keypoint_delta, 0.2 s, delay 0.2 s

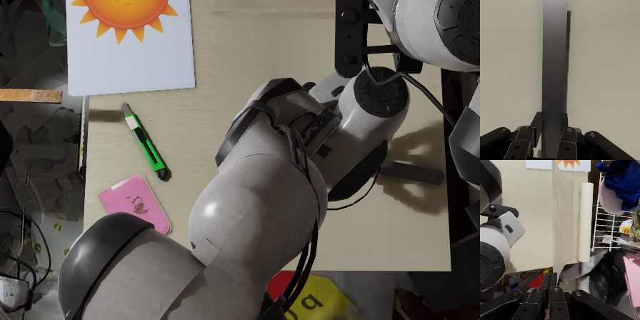R 188 872 382, 1 91 41, 0 -41 91, 3. L 171 1267 302, -1 100 0, 19 0 98, 25. Camera 1309, 0 97 23, 100 0 0

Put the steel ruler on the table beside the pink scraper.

R499500500497498506497502497 L500495499496500474505499524
